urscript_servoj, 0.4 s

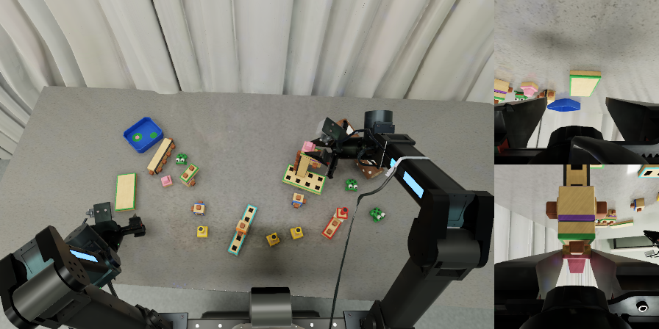R joints -3 115 77 -25 -52 -56, 448 -135 208, 32 78 -54, -92 39 3, 31. L joints 42 109 21 40 24 21, 292 416 80, 73 11 -67, -17 99 -2, 80. Camera 55 30 936, 43 1 -90, -1 -100 -2
servoj([-0.0508, 2.0010, 1.3447, -0.4374, -0.9039, -0.9708]) # right
rq_move(162) # right
servoj([0.7264, 1.8948, 0.3688, 0.6990, 0.4215, 0.3731]) # left
rq_move(12) # left

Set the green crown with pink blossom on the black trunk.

servoj([-0.0553, 1.8361, 1.0803, -0.0282, -0.6935, -0.5802]) # right
rq_move(255) # right
servoj([0.7780, 2.3078, 0.4706, 1.1790, 0.5684, 0.3777]) # left
rq_move(7) # left
